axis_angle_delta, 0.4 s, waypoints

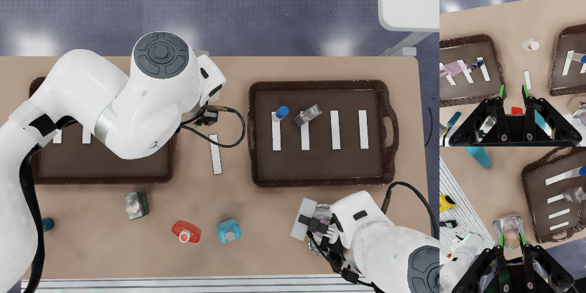R 353 -250 167, 0 0 -100, 94 -33 0, 42. L 596 70 132, -5 0 -100, -12 -99 0, 47. Camera 465 13 854, 10 -3 -99, 0 -100 3

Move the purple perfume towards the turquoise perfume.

right position: -0.1 7.8 -2.7; rotation: 0.00 0.02 1.00 20.5; gripper: 0.2
left position: 6.6 -4.3 -0.1; rotation: 0.04 -0.51 0.86 26.0; gripper: 4.7
